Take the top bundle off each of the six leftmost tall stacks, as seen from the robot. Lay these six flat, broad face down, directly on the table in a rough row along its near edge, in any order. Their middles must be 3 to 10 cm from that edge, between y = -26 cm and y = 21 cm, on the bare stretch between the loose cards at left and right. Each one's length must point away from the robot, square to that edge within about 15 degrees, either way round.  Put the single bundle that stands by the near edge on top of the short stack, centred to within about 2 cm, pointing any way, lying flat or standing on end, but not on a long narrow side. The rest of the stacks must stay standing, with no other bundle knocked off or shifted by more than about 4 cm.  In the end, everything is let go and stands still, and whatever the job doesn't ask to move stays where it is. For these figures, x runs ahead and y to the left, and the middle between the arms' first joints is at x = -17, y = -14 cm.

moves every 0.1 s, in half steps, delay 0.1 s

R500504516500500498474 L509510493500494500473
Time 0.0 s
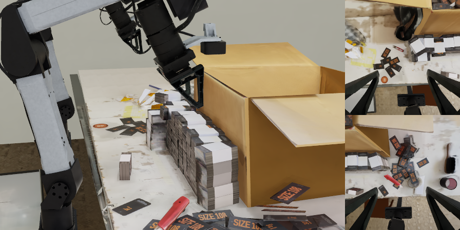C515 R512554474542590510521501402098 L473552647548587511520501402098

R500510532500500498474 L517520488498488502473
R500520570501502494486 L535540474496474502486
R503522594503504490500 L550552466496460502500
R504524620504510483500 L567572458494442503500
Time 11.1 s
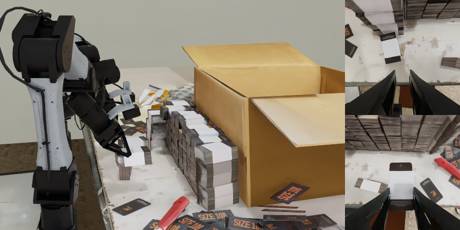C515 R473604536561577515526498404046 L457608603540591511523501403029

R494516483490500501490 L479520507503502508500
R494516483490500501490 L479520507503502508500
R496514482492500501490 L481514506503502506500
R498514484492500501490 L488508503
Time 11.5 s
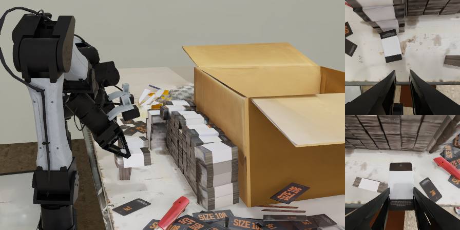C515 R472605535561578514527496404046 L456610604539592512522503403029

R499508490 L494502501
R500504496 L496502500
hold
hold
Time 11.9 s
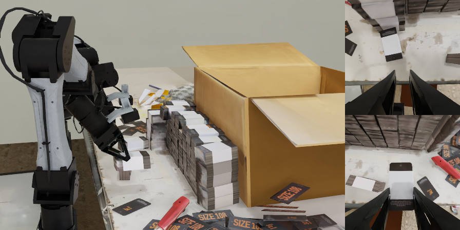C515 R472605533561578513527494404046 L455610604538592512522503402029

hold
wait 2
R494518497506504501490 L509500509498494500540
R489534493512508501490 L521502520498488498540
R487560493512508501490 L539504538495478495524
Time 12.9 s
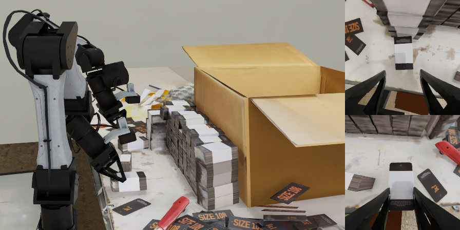C515 R470620530561579510523494403046 L461612614537591518540502408070

R503506522514502496490 L527500505497496492500
R502502514508500499490 L518500498
R501502508 L512500499
R500502504 L510502501
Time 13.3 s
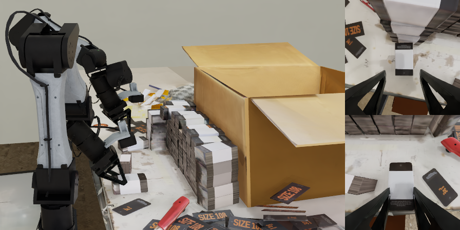C515 R470621532562578513522499403046 L463611614539590518542500409070

L508502501
L508502501
L506500499
hold
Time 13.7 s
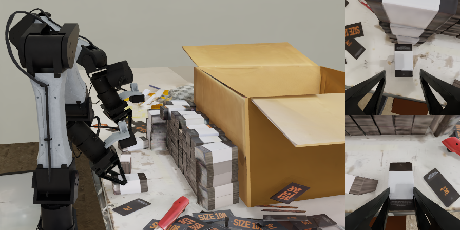C515 R470621532562577514522500403046 L464612615540590517542499409070

hold
hold
hold
R500490500500500500531 L500508500
R500482502502502502531 L502516500
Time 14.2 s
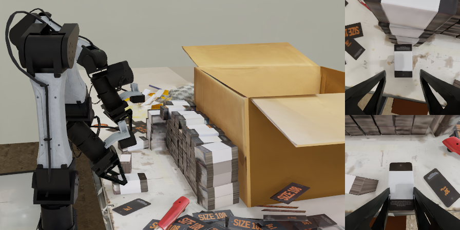C515 R470621532562577514522500403053 L465612614540590517541499409070

R500452502502502502522 L502530500
R500424502 L500538500
R511388527 L504538500
R523372544502502500500 L506536497
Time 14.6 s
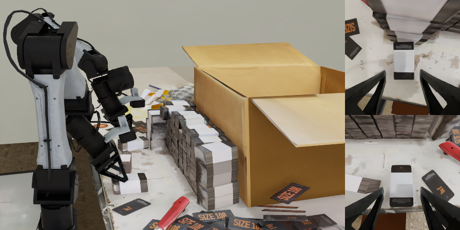C515 R470613534562577516522502403075 L464617615538591518541500409070

R546400581 L510534497
R565438607492500497500 L510536497
R576472626486498498500 L510530497
R577482634488496497500 L510524497
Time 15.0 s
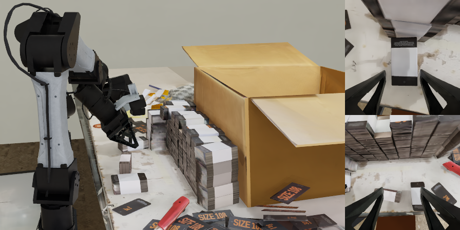C515 R480600552564576514519502402075 L464624615538591518541501409070

R575466636494496499500 L510512497
R574456632 L508504497
R576470592498496500500 L504500500
R577490553494496503500
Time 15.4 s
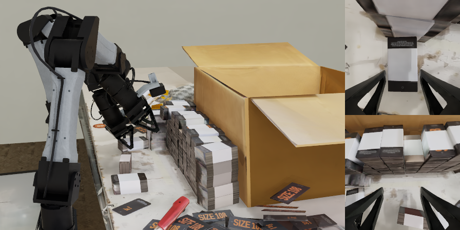C515 R493595576566573515519503402075 L465625614540590517541499409070

R566506516490496503500
R556506513495496505500
R542502515497494504500
R532496518500494504500
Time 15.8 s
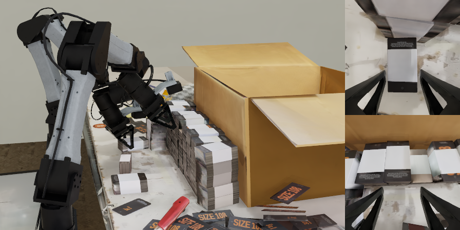C515 R503596577566574511518498402075 L465625614540590517542499409070

R522494517502494504500
R512494515504496503500
R508494513504496503500
R508494513504498503500
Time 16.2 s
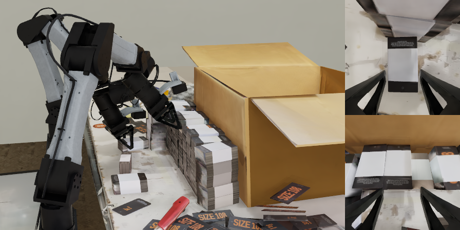C515 R505596578566574511520497402075 L465625614540590517542499409070

R508494513504498503500
R506494513506498503500
R505496509
R503496506
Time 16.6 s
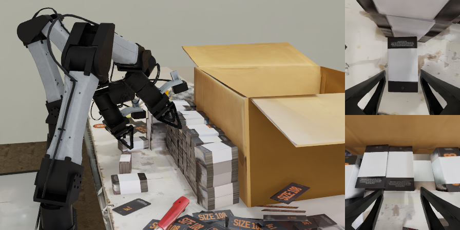C515 R505596579565575513521499402075 L465625614540590517542499409070

R502496504
R502496504
R500496502
hold
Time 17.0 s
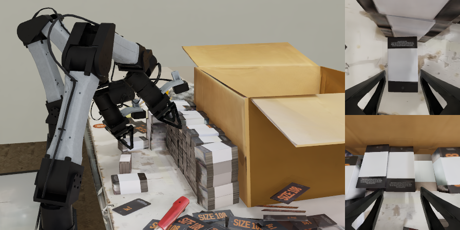C515 R505596579564575514521500402075 L465625614540590517542499409070

hold
hold
R500498500500500500460 L500500500500500500460
R500498500500500500460 L500500500500500500460
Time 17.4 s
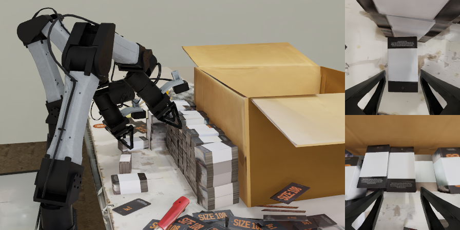C515 R505596579564575514521500402057 L465625614540590517542499409052

R500498498500500500472 L500500500500500500479
R500498498500500500483 L500500500500500500485
R500498498500500500483 L500500500500500500485
R500498498498500500483 L500500500500500500485
